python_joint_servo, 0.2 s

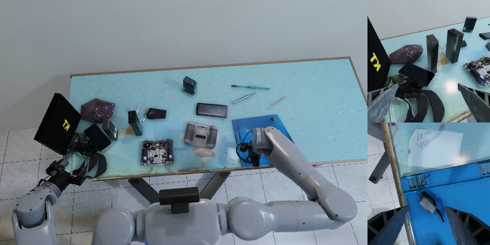R joints 12 3 -28 -121 1 37 73, 268 -345 43, 0 0 -100, 99 -16 0, 48. L joints -3 54 5 -128 -62 25 -43, 260 401 208, 76 -30 -58, -38 -92 -3, 83. Camera -14 -10 1219, 38 -3 -93, -8 -100 -1
right.servo_j([0.208, 0.057, -0.487, -2.117, 0.025, 0.650, 1.279])
right.gripper.move(0.048)
left.servo_j([-0.048, 0.945, 0.087, -2.235, -1.081, 0.430, -0.757])
left.gripper.move(0.083)

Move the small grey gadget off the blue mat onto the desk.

right.servo_j([0.198, 0.055, -0.503, -2.110, 0.054, 0.700, 1.237])
